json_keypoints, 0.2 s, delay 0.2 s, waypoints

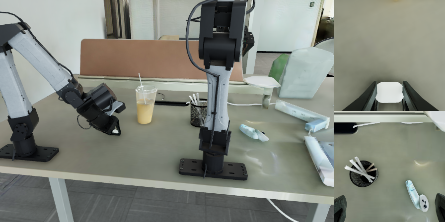R 286 -354 310, 50 0 -86, 2 -100 1, 98. L 174 59 16, 57 -29 -77, -46 -89 -1, 29. Camera -596 -260 454, 91 14 -40, 15 -99 0
{"right": {"points": [225.4, -353.7, 413.6, 284.4, -294.5, 309.1, 286.9, -412.7, 310.4]}, "left": {"points": [105.9, 93.4, 108.1, 162.7, 37.2, 15.3, 185.3, 80.4, 15.8]}}

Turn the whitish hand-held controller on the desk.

{"right": {"points": [225.3, -353.7, 413.6, 284.3, -294.4, 309.2, 286.8, -412.6, 310.4]}, "left": {"points": [106.6, 93.2, 108.7, 158.3, 28.8, 15.3, 189.7, 88.8, 15.9]}}
